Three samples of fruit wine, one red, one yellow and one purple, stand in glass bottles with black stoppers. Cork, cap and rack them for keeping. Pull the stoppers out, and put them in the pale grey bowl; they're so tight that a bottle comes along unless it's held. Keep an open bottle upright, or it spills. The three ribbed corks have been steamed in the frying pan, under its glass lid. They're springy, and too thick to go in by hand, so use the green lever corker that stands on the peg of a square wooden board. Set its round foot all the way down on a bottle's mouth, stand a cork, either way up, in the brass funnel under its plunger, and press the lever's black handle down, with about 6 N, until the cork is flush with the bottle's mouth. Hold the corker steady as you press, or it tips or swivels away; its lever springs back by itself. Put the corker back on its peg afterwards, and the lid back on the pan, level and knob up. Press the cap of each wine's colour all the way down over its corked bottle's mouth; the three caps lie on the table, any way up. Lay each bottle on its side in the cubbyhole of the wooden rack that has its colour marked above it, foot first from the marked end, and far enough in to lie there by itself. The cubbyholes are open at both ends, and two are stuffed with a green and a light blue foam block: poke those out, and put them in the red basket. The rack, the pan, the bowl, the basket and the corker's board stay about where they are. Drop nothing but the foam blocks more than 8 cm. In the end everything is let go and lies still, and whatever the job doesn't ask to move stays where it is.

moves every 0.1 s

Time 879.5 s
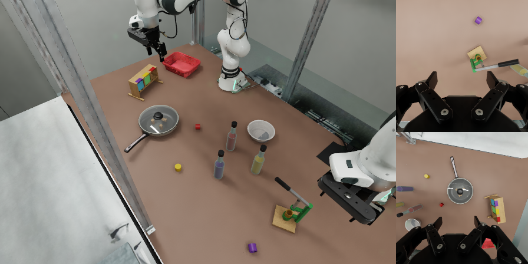C550 R448667511502600503426500567089e540610582 L601663316502600500442501582088e701610377

R503503498499502499500 L499501504500501500476
R506505497498503499500 L498503507501502501476
R517515491496509497500 L493507520502505502477
R527523485493515495500 L489511532502508504495
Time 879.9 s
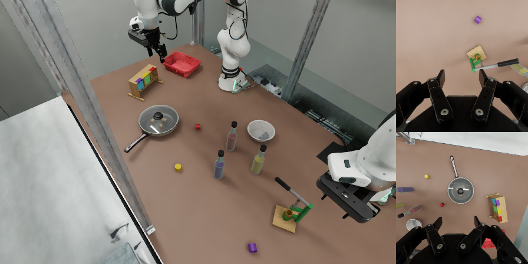C550 R450670510504600502428502570089e541610582 L600664318502600501444500583065e701610377

R544536478490523491500 L483516552504513506500
R558544474488529489500 L481519566504517508500
R569551472487534486500 L482520579505520510500
R576554472487537484500 L482521586505522511500
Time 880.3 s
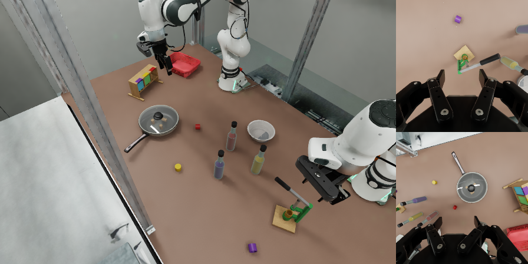C550 R463684500516598488451518585089e545609584 L591671335496600506457493590065e703609381

R579557473488538482500 L483522589504522512500
R579557474490539480500 L484523589504522512500
R578558474491538478500 L483523589503522513500
R577557474493538476500 L483523588503521513500
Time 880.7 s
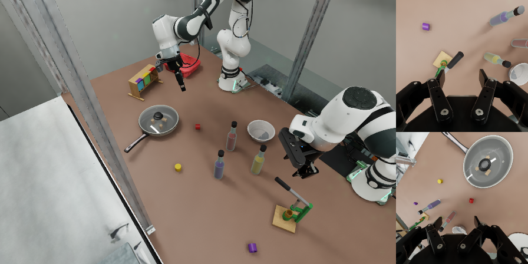C550 R486702490530590470491534594089e551608588 L583678362487598511479486597065e707608386

R575557473494537475500 L482522587503521513500
R574556473495536473500 L482522586502521513500
R572556473497534472500 L481522585502521514500
R570556472498532470500 L480522585502521514500
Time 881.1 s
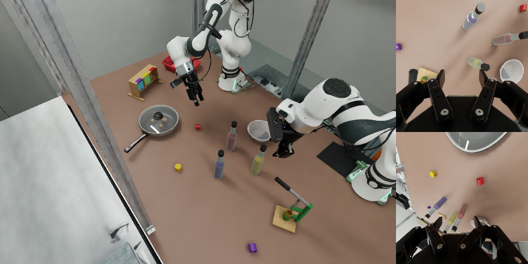C550 R509720481542577452533536587089e552608586 L575686389478596517501483598065e709608390

R566556471500530469500 L480522584501521514500
R562556470501527469500 L478524584501521514500
R555554471502524470500 L475526583501522515500
R550551471502521472500 L473529583501522515500
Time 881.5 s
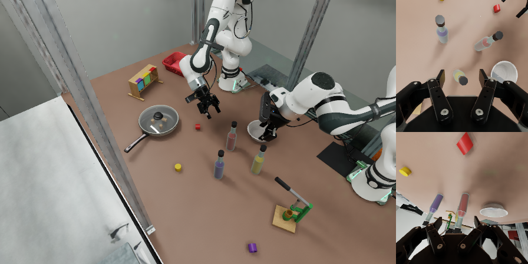C550 R529735473550562439565520574089e547610579 L569693414468592522524485596065e706608392

R542544473502516476500 L472532579500521515500
R536540474502513480500 L473533575500521515500
R529531474501509485500 L475533567500520515500
R524523472500507489500 L477533559499519514500
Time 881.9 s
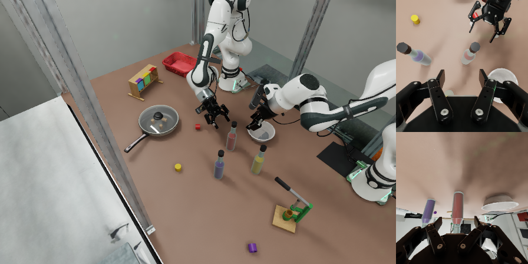C550 R541748468554553435576502565089e540614568 L562703437460587528545492589065e697610392

R516515474499504494500 L480532547499516512500
R511509477498503497500 L482532538499514511500
R505504482 L483529528499510509500
R502501487 L484527521499508507500
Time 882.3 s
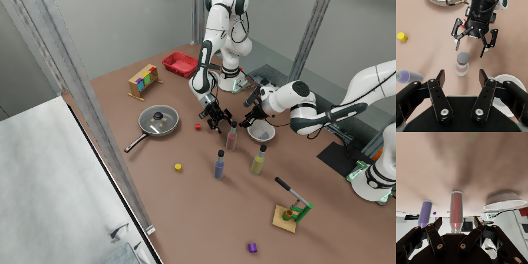C550 R544751463555550433577499563089e537617563 L557713448456583533556497583065e687613392

R500499491 L487520514499505505500
R500499492 L488513511499504503500
R500499493 L490505507499503503500
R500499493 L491499505499502502500
